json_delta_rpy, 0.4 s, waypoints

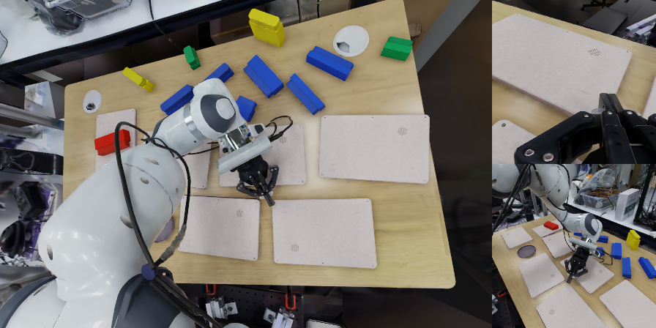R 423 -77 42, -80 -43 -41, -50 86 9, 2. Camera 459 -199 700, 9 28 -95, 7 -96 -28

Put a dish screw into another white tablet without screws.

{"arm": {"position": {"x": -1.9, "y": -6.2, "z": -7.2}, "rotation": {"roll": -1.2, "pitch": -0.2, "yaw": 0.7}, "grip": 0.00}}
